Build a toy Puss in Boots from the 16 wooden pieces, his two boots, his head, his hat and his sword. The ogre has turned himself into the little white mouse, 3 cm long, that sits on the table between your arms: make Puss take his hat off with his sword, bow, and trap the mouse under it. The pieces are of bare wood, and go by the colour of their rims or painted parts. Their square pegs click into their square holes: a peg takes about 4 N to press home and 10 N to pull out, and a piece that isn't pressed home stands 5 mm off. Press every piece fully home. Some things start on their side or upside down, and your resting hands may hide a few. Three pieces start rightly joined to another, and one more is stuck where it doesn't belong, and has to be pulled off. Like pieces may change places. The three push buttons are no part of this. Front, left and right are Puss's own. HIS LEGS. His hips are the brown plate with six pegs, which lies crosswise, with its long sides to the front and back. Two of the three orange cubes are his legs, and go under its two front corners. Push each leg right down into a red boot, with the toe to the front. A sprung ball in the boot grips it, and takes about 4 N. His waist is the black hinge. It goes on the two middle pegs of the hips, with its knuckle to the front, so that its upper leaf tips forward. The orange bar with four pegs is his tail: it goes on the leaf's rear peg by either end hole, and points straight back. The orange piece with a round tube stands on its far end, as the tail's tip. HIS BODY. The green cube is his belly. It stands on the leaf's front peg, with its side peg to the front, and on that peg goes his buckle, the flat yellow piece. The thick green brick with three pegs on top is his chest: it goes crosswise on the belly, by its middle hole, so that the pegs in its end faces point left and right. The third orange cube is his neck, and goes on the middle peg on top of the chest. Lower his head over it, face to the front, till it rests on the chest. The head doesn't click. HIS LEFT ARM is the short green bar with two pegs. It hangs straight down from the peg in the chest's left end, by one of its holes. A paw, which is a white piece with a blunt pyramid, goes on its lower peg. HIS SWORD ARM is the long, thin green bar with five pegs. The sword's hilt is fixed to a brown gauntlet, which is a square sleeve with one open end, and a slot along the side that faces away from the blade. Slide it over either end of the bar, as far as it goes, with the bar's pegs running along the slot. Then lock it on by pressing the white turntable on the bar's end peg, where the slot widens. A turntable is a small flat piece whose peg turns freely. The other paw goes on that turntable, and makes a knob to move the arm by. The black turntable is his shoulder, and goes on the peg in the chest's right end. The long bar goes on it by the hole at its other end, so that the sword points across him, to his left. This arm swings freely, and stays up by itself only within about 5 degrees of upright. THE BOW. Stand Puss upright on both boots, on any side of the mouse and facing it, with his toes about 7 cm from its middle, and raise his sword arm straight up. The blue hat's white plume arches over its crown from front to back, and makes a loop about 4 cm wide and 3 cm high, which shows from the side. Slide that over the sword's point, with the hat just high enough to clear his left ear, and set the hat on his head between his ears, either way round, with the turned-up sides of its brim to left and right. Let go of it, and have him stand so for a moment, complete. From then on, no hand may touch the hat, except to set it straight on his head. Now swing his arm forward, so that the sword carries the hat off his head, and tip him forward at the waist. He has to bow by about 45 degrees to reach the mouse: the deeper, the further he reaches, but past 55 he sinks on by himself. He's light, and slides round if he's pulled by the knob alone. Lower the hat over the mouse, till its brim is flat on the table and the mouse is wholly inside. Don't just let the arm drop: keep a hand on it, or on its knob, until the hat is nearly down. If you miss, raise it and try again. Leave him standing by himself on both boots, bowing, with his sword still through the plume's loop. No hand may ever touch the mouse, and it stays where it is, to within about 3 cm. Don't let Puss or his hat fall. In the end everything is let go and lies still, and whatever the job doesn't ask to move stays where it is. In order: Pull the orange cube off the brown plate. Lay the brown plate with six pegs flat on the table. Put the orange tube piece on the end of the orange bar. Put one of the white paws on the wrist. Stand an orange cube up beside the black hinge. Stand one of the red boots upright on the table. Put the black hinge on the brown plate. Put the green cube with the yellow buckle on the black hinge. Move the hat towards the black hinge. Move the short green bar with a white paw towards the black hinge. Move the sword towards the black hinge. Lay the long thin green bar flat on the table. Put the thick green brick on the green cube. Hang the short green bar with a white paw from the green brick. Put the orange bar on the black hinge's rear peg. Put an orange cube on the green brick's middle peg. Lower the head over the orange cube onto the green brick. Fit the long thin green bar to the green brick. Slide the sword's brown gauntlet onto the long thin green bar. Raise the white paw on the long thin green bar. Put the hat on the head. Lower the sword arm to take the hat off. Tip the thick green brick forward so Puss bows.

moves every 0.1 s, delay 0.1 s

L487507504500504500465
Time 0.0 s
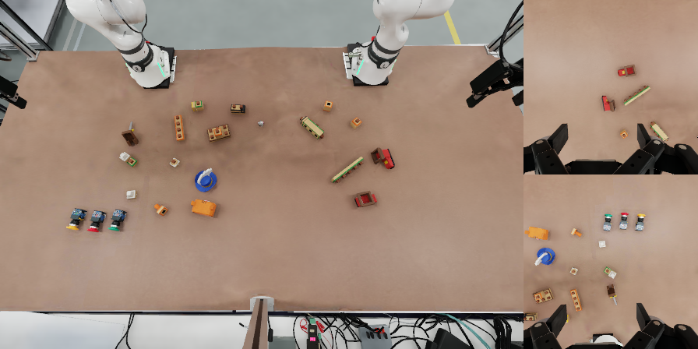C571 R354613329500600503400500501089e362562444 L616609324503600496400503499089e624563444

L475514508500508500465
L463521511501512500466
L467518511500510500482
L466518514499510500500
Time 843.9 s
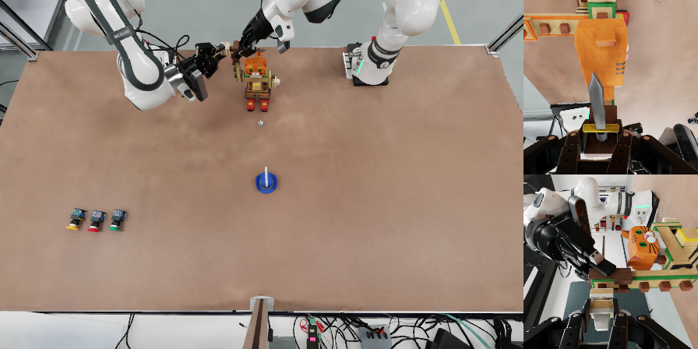C571 R463662424576504565497600498031e372563440 L473666425433574500496497400039e609564452

L502504499
L502504499
L502504499
L502504499
L502504499
L502504499
L502504499
L502504499
L502504499
L502504499
L502504499
L502504499
L502504499
L502504499
L502504499
L502504499
L502504499
L502504499
L502504499
L502504499
L502504499
R500499501 L502504499
L502504499
L501504499
L502504499
L502504499
L502504499
L502504499
L502504499
L502504499
L502504499
L502504499
L502504499
L502504499
L502504499
L502504499
L502504499
L502504499
R501499500 L502504499
L502504499
R502499500 L502504499
R502500500 L502504499
R503500500 L502504499
R504500500 L502504499
R505500500 L501504499
R506500499 L501504500
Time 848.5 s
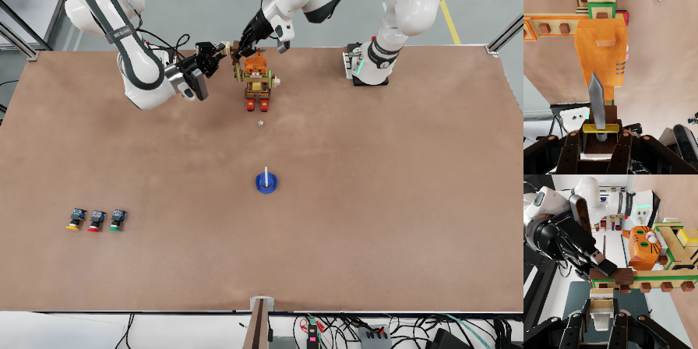C571 R464662424576504565497600497031e372563440 L473666425433574500496497400039e609564452

R505499499 L501504500
R504499499 L501504500
R503499499 L501504499
R503499499 L501504499
R503499499 L501504499
R503499499 L501504499
R503499499 L501504499
R503499499 L501504499
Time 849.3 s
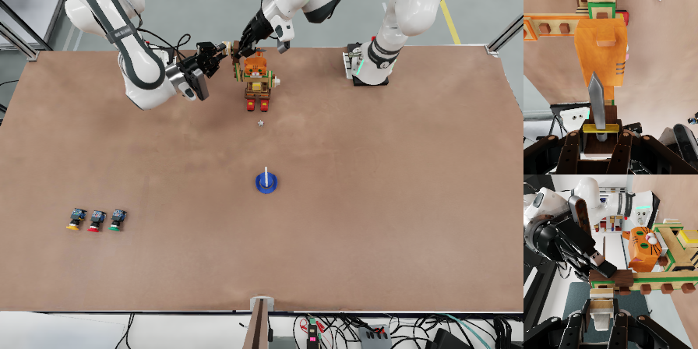C571 R464662424576504564497600498031e372563440 L473666425433574500496497400039e609564452

R502499499 L501504499
R502499499 L501504500
L501504500
L501504500
L501504500
L501504500
L501504500
R502500500 L499504500
R504500500 L498504500
R508498498 L497504500
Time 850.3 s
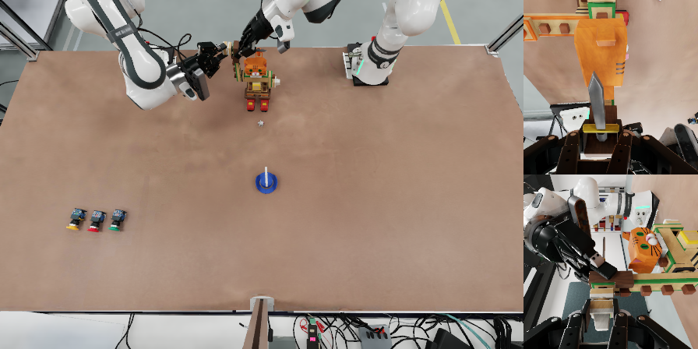C571 R465662424576505565496600497031e372563440 L473666425433574500496497400039e609564452

R511497497 L496504500
R515496495501502501490 L491504500
R520494494501503503490 L486504500
R518494494501505501490 L486504500
R516494495500506498490 L486504501
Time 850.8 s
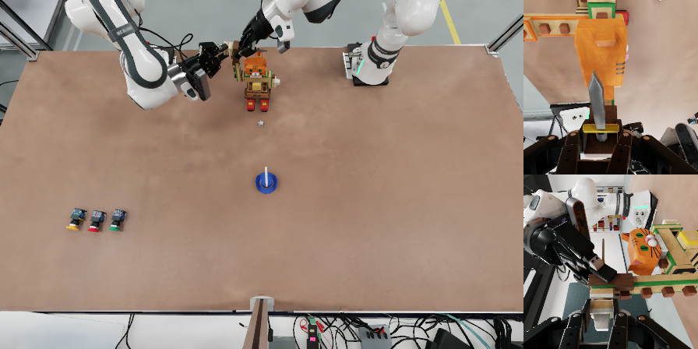C571 R467662424576506564494600498032e372563440 L473666425433574500496497400039e609564452

R514494496499504495490 L486503501
R514494496499503493490 L486503501
R514494496499500493490 L486503501
R514494496500498493490 L486503501
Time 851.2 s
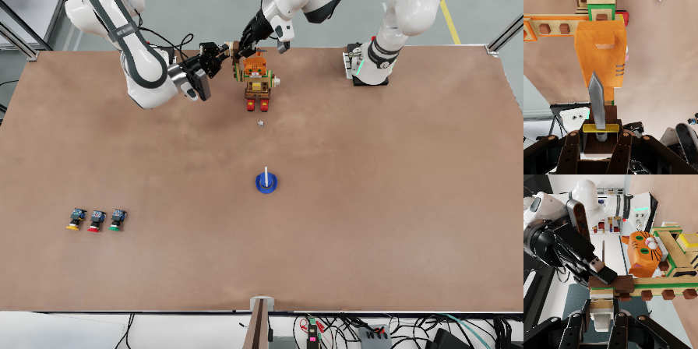C571 R467662424577505564495600497032e372564440 L473666425433574500496497400039e609564452

R514494496500497495490 L486503501
R515494496501495498490 L486503501
R515494496500496500490 L486503501
R515494496500497502490 L486503501
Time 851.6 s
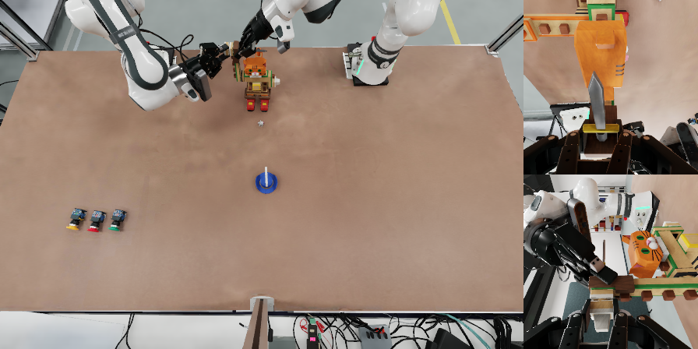C571 R467662423575505565496600497032e373564439 L473666425433574500496497400039e609564452

R515494497501501503490 L486503501
R514494497500503503490 L486503502
R514494497499503499490 L486503502
R514494497498502496490 L486503502
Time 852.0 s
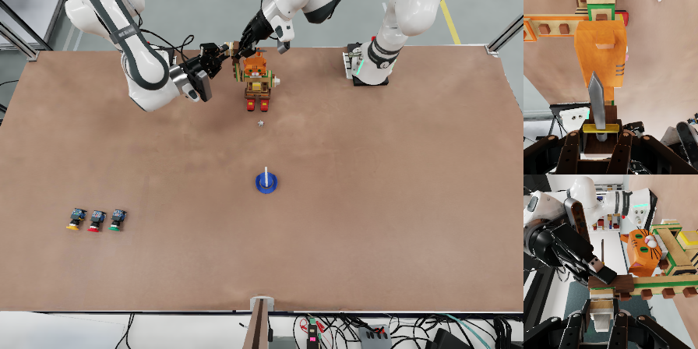C571 R467662423575505566494600499032e373564439 L473666425433574500496497400039e609564452

R509496499498502496490 L491503501
R505497500498502496490 L495503501
R502498501499502497490 L498503501
R499499502499502497490 L501504501
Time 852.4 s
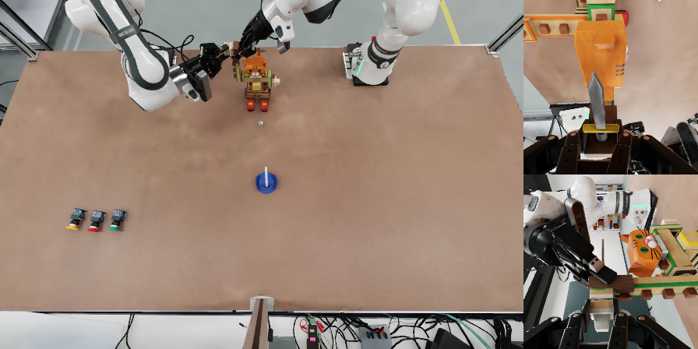C571 R467662423575505566494600499032e373564439 L473666425433574500496497400039e609564452

R499499502499502497490 L502504501
R496499503499502497490 L504504501
R493499503499502497490 L506504501
R491499503499502497490 L507504500
R491499503499502497490 L507504500
